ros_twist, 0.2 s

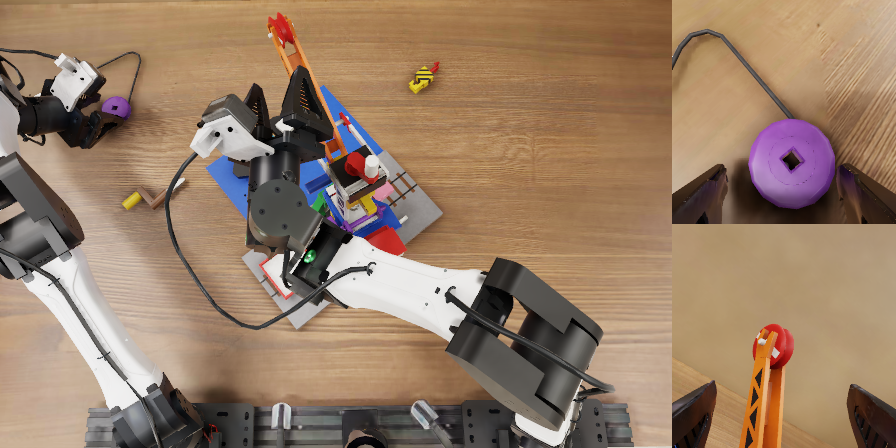R 388 93 311, 99 -3 11, -9 -76 64, 74. L 527 431 21, 48 -51 -71, -73 -68 0, 60. Camera 29 21 890, 31 1 -95, -1 -100 -1

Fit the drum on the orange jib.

right_twist: {linear: {x: 0.000, y: 0.000, z: 0.000}, angular: {x: 0.00, y: 0.00, z: 0.00}}
right_gripper: {position: 0.074}
left_twist: {linear: {x: -0.003, y: 0.001, z: 0.001}, angular: {x: 0.00, y: 0.00, z: 0.00}}
left_gripper: {position: 0.061}
